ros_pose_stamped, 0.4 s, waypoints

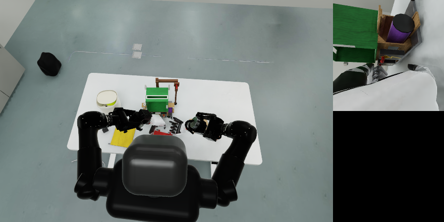R 430 -37 24, 63 76 -15, 0 -19 -98, 62, tips -26 124 205, -30 196 211, -39 127 163, -60 130 156, -82 134 150. L 353 30 -6, -46 -3 -89, 62 -72 -30, 84, tips 27 96 188, 24 210 191, 37 127 148, 58 132 141, 79 136 135. Camera -81 -48 1099, 47 2 -88, 4 -100 -1
right_pose: {position: {x: 0.4305, y: -0.0374, z: 0.0242}, orientation: {x: -0.726, y: 0.215, z: -0.260, w: 0.599}}
right_gripper: {position: 0.0615}
right_thumb: {thumb_x: -0.0257, thumb_y: 0.1240, thumb_z: 0.2048}
right_index: {index_x: -0.0300, index_y: 0.1963, index_z: 0.2112}
right_middle: {middle_x: -0.0389, middle_y: 0.1273, middle_z: 0.1629}
right_ring: {ring_x: -0.0604, ring_y: 0.1303, ring_z: 0.1563}
right_little: {little_x: -0.0815, little_y: 0.1338, little_z: 0.1502}
left_pose: {position: {x: 0.3532, y: 0.0301, z: -0.0062}, orientation: {x: -0.900, y: -0.365, z: 0.225, w: 0.074}}
left_gripper: {position: 0.0840}
left_thumb: {thumb_x: 0.0266, thumb_y: 0.0956, thumb_z: 0.1880}
left_index: {index_x: 0.0243, index_y: 0.2098, index_z: 0.1913}
left_middle: {middle_x: 0.0369, middle_y: 0.1268, middle_z: 0.1480}
left_ring: {ring_x: 0.0583, ring_y: 0.1320, ring_z: 0.1414}
left_little: {little_x: 0.0795, little_y: 0.1360, little_z: 0.1349}

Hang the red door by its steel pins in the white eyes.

right_pose: {position: {x: 0.4299, y: -0.0379, z: 0.0242}, orientation: {x: -0.726, y: 0.215, z: -0.262, w: 0.599}}
right_gripper: {position: 0.0664}
right_thumb: {thumb_x: -0.0256, thumb_y: 0.1253, thumb_z: 0.2044}
right_index: {index_x: -0.0301, index_y: 0.1958, index_z: 0.2114}
right_ring: {ring_x: -0.0603, ring_y: 0.1303, ring_z: 0.1562}
left_pose: {position: {x: 0.3522, y: 0.0295, z: -0.0112}, orientation: {x: -0.899, y: -0.369, z: 0.224, w: 0.069}}
left_gripper: {position: 0.0883}
left_thumb: {thumb_x: 0.0266, thumb_y: 0.0959, thumb_z: 0.1880}
left_index: {index_x: 0.0244, index_y: 0.2094, index_z: 0.1915}
